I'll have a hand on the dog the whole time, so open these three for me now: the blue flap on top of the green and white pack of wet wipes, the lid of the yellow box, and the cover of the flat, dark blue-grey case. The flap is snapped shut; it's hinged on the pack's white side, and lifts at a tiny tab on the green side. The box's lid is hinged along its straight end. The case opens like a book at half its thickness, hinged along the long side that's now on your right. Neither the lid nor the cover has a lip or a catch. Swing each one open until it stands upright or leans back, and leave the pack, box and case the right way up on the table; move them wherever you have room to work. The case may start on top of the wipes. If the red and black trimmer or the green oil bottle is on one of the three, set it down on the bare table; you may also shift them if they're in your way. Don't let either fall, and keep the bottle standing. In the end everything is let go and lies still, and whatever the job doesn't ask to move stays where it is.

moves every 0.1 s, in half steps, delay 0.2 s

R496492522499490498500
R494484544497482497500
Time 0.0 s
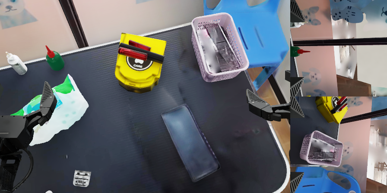C568 R569659325465559572590499545108e589646202 L425657326498524597600501502108e437653178

R478472571496472493500
R459468586494464492500
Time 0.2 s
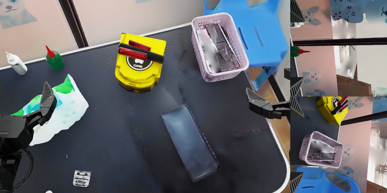C568 R569659328462560570587499548108e592646206 L425657326498524597600501502108e437653178

R437464590495458490500
R425468587493458490500
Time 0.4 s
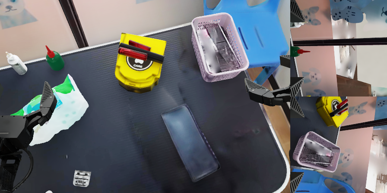C568 R566656335456563564581499558108e600644219 L425657326498524597600501502108e437653178

R412474575493456490495
R406478567493458490495
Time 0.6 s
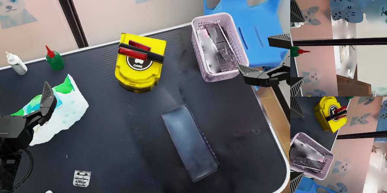C568 R559653343449566555572498570108e607640235 L425657326498524597600501502108e437653178

R397486554493458490494
R390492543493456490500
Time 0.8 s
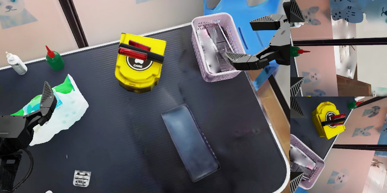C568 R549651350443569544560498580106e610633250 L425657326498524597600501502108e437653178

R387500530495464490500
R388506522496472493500
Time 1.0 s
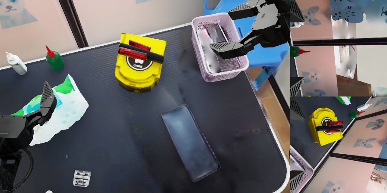C568 R538651355439572533546499589103e609627262 L425657326498524597600501502108e437653178

R386516505499482498500
R393526494
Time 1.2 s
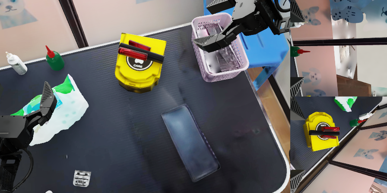C568 R527651357438575524536500593101e604623271 L425657326498524597600501502108e437653178

R413534483
R431534480
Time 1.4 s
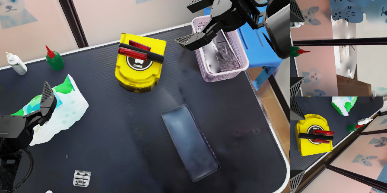C568 R516653358438576521531499595101e598623276 L425657326498524597600501502108e437653178

R456530485
R471526485
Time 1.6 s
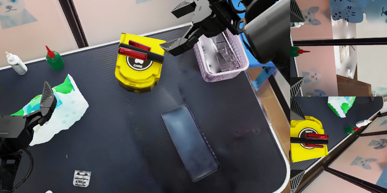C568 R508656356438575521531499595101e593626277 L425657326498524597600501502108e437653178

R487514494
R495506496
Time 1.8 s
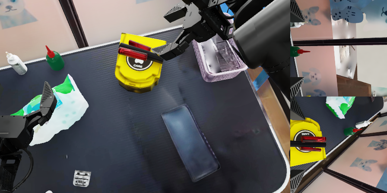C568 R504659355438575521531500595101e590628277 L425657326498524597600501502108e437653178

hold
hold
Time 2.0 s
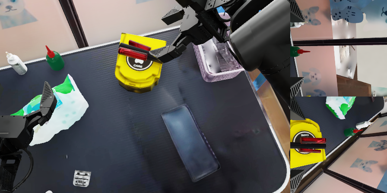C568 R503660354438575520531500595101e590628277 L425657326498524597600501502108e437653178

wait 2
R493520502
R488538505500498500500
R480558505
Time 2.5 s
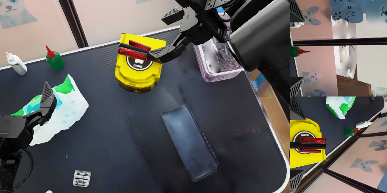C568 R503661355438575521531499595101e590629276 L425657326498524597600501502108e437653178

R475562507
R463568506498500499495
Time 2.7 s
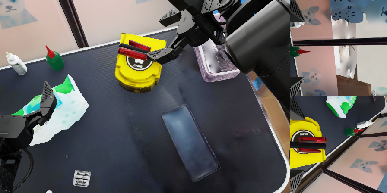C568 R502665356437575521530499595101e588630276 L425657326498524597600501502108e437653178

R458570509498500499495
R463558506498498499484
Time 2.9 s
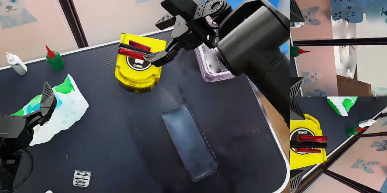C568 R499671357437575521530499595101e586632275 L425657326498524597600501502108e437653178

R469542506498500499486
R479524507500500500478
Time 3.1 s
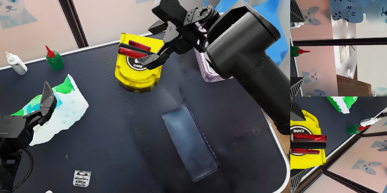C568 R494678358437575520530499595097e582633275 L425657326498524597600501502108e437653178

R487514502500500500484
R497508503500500500460
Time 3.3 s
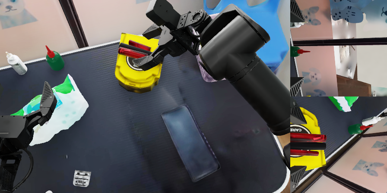C568 R492681358438576520530499595086e579634275 L425657326498524597600501502108e437653178

R498502501498500499463
R500500500498500499473
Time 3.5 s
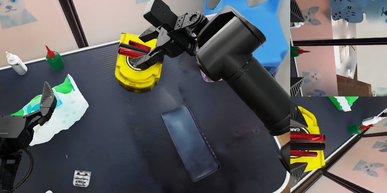C568 R491683359438575520530499595072e578634275 L425657326498524597600501502108e437653178

R498498499500500500488
R498500499500500500488
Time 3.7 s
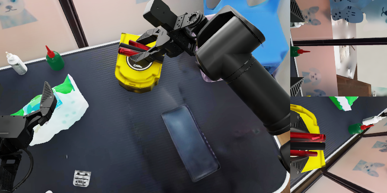C568 R491683359438576520530500595052e578634275 L425657326498524597600501502108e437653178

R498498499500500500488
R498488499
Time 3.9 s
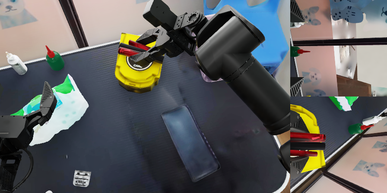C568 R491683359438576520530500595052e578634276 L425657326498524597600501502108e437653178

R500480500
R499460502
R501448502
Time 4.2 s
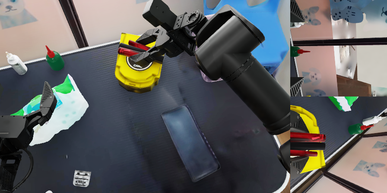C568 R491682358438576519530500595052e578634276 L425657326498524597600501502108e437653178

R500460506
R501482504
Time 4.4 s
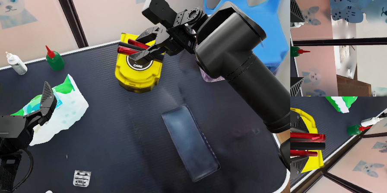C568 R490678358438576519530500595052e578633277 L425657326498524597600501502108e437653178

hold
hold
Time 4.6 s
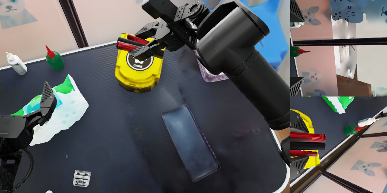C568 R490675359438576520530500595052e578632278 L425657326498524597600501502108e437653178

hold
R497478489499494502490 L502502499495508496500
R492460477500490500490 L504504499490516493500
R481454451502484501490 L500500500484526491500e421490523
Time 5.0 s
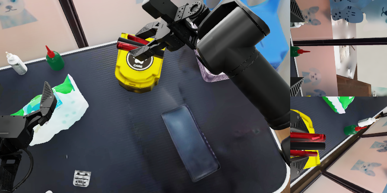C568 R490674358438576519529500596051e579632278 L425658325499525597600500501108e437653179

R471460421502480501490 L502500499479532488500e403484535
R466482401500478500490 L494500498476534489500
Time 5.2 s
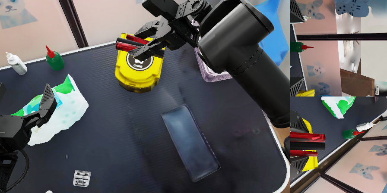C568 R489670355437576516525500597051e580631278 L427659325508530595600495493108e432653180

R462496391500476500490 L498502499477536487500
R462514387500474500490 L496502501477536487500
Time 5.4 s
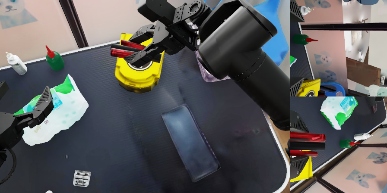C568 R486666346435575512518500598051e581631277 L428660324522537590597489481108e422651184

R461524389500474500490 L498504501475536487500
R464538392499476498490 L498504501475536487500
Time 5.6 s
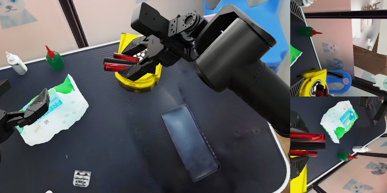C568 R482666336434575507510499600051e583633275 L429660323537543582593481468108e413649190

R466544394499476498490 L502506501475538487500
R467556399500478500490 L504508501473538486500
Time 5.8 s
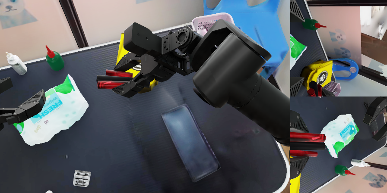C568 R478669325434575501501500600051e584635273 L430661323550548572586473458108e405645197

R469564404500482500490 L504510501473538486500
R473574411498492499490 L504508499475536487500
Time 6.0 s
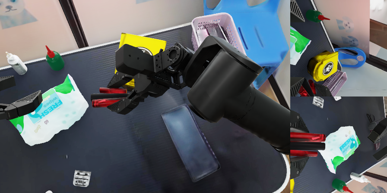C568 R475673314435575495492499600051e584637270 L431662322563551559578464449108e397639205

R475576422 L502510501475534487500
R479572436 L502508501480528490500
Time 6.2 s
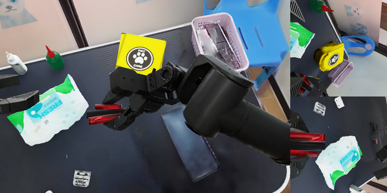C568 R472680306435576493488499599051e584639266 L432662321573552544567454442108e392633213

R486566454 L501508502483522493500
R494550477 L501504502487516494500
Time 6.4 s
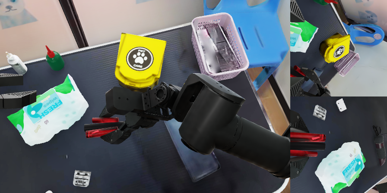C568 R469687299435575492487499599051e584642262 L432663321580551530558446439108e390628221

R498538487 L501502504493512496500
R497532495 L501502502497506497500
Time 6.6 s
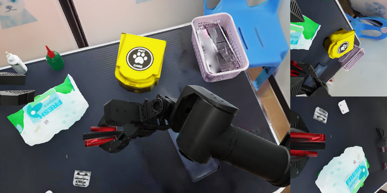C568 R468693295435575492487500599051e584644259 L432664321584551521551441438108e390625227

R499536496
R499530498
